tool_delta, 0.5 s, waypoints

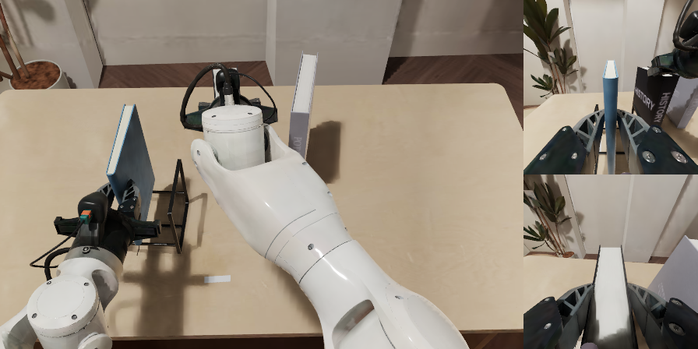R -58 625 633, -9 54 84, 99 0 11, 46. L -217 641 467, 4 23 97, 100 0 -4, 14. Camera 831, 0 79 61, 100 0 0

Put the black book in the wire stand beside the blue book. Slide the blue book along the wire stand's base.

R499501500500500500454 L488472502501501500486
